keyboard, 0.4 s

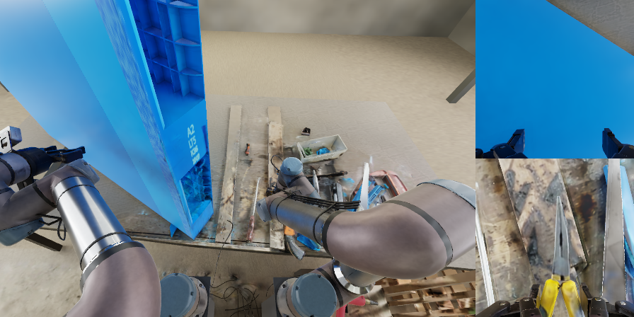R 215 919 453, 0 100 -1, 93 -1 -37, 48. L -542 526 449, 2 56 83, -100 0 3, 87. Camera 990, 2 78 62, 100 -2 0

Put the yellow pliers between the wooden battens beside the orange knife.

R> a1 r2 w3 q3 x41
